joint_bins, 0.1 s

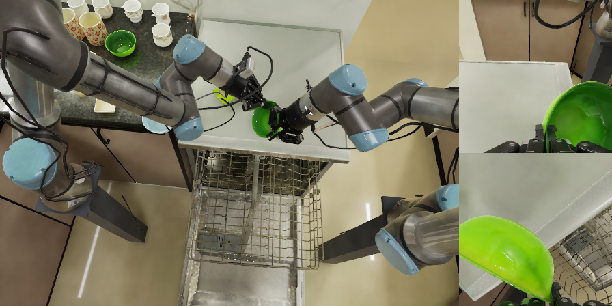R joints 128 -92 135 -148 -69 -99, 199 -81 124, -3 43 -90, -65 -69 -31, 9. L joints 23 -65 120 -191 -107 -165, 302 -53 135, -2 -74 -67, -100 0 3, 6. Camera -240 19 940, 41 2 -91, 10 -99 2

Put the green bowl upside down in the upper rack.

128 128 128 128 128 128 0 128 126 128 131 127 128 94
